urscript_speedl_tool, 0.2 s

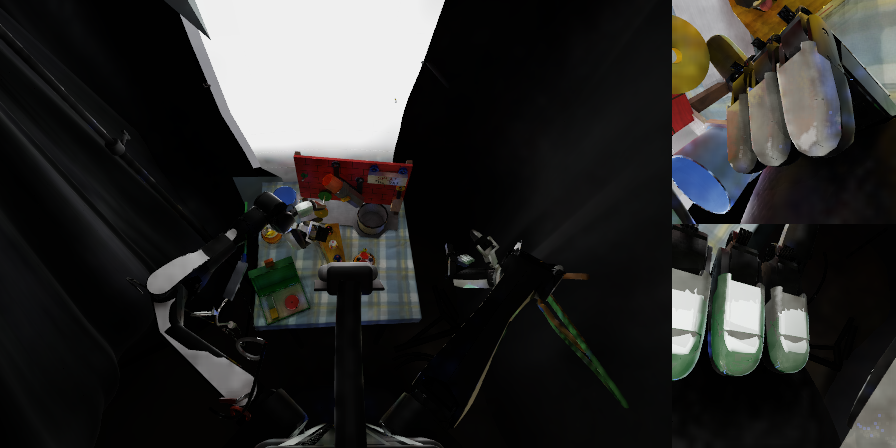R 346 931 436, 6 37 93, 72 -66 21, 60, tips 47 121 71, 59 41 84, 27 85 -5, 45 78 -12, 57 81 -32. L -58 938 536, 40 29 87, -16 96 -25, 40, tips 36 -106 74, 40 -43 81, 18 -76 6, 34 -76 -8, 48 -75 -21. Camera 1076, -1 88 47, 100 1 0

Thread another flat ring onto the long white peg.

speedl(in_tool([0.000, 0.000, 0.000, 0.00, 0.00, 0.00]), a=5) # right
rq_move(87) # right
set_thumb([0.000, 0.000, 0.000]) # right
set_index([0.000, 0.000, 0.000]) # right
set_middle([0.000, 0.000, 0.000]) # right
set_ring([0.000, 0.000, 0.000]) # right
set_little([0.000, 0.000, 0.000]) # right
speedl(in_tool([-0.004, 0.004, 0.030, 0.04, 0.04, 0.11]), a=5) # left
rq_move(255) # left
set_thumb([0.000, 0.000, 0.000]) # left
set_index([0.000, 0.000, 0.000]) # left
set_middle([0.000, 0.000, 0.000]) # left
set_ring([0.000, 0.000, 0.000]) # left
set_little([0.000, 0.000, 0.000]) # left
